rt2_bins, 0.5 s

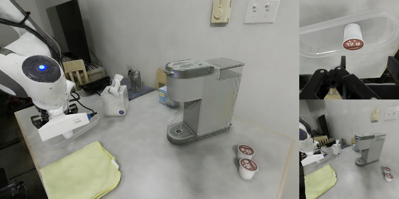R 389 193 103, 10 63 -77, -98 18 2, 70. Camera 269 -427 446, 64 61 -46, 66 -75 -6

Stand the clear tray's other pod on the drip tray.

0 128 128 128 128 128 128 52
